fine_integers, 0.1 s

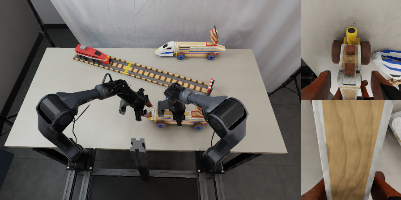R 206 -169 74, 1 -23 -97, 100 0 1, 48. L 208 -15 112, -4 -55 -83, 100 -3 -3, 50. Camera -192 -49 903, 50 3 -86, 3 -100 -2
20558,-16942,7373,20938,20917,-2403,4804,20827,-1489,11150,19249,18749,-6068,5028

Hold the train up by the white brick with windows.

20208,-16371,7185,21941,21719,-731,4836,20821,-1514,11174,19249,18750,-6068,5166
